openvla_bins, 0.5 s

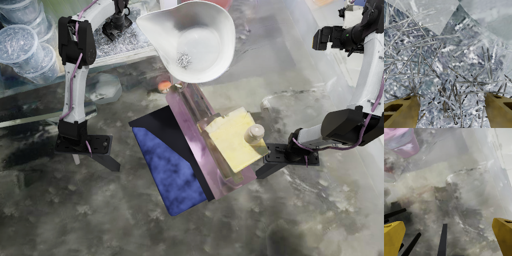R 446 -261 807, 2 -12 99, 100 6 -1, 94. L -331 -426 1151, -25 9 96, 64 -73 24, 67. Camera 969, 1 -34 -94

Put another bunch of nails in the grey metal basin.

128 128 128 128 128 128 255 131 123 123 128 128 128 17
